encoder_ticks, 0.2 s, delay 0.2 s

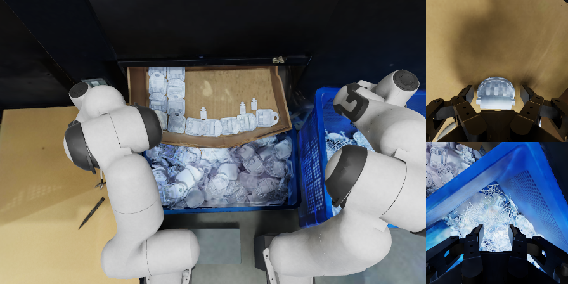R joints 2 7 -31 -135 6 149 -132, 475 -484 606, 12 -7 -99, 79 -60 14, 40. L joints 7 39 21 -116 -26 147 -32, 498 497 421, -6 -4 -100, 55 -83 0, 74. Camera 3 51 1622, 35 1 -94, 0 -100 -1
2070,2127,1695,514,2118,3739,552,40,2127,2497,2287,729,1751,3717,1686,74

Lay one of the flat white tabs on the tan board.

2070,2127,1695,514,2118,3739,552,40,2130,2501,2287,737,1750,3715,1686,75
